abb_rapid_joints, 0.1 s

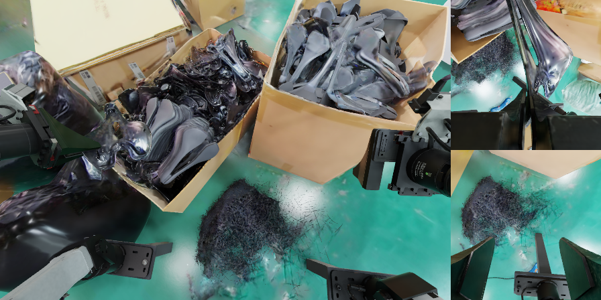R joints 20 64 68 -61 8 15, 237 -257 662, 56 6 -83, 6 -100 -3, 79. L joints 28 67 68 -68 37 -18, 236 330 677, 56 -39 -73, 41 -64 65, 4. Camera 96 10 1063, 37 9 -93, 10 -99 -5
T_ROB_R: MoveAbsJ [20.5,63.9,68.1,-61.1,8.0,15.2], vmax, fine, tool0;
T_ROB_R: g_MoveTo 78.9;
T_ROB_L: MoveAbsJ [27.6,66.9,67.8,-67.7,36.8,-18.3], vmax, fine, tool0;
T_ROB_L: g_MoveTo 4.0;

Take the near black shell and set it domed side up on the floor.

T_ROB_R: MoveAbsJ [29.6,59.8,58.4,-49.7,15.9,25.4], vmax, fine, tool0;
T_ROB_R: g_MoveTo 78.7;
T_ROB_L: MoveAbsJ [20.5,68.5,67.8,-68.6,44.3,-23.7], vmax, fine, tool0;
T_ROB_L: g_MoveTo 0.0;
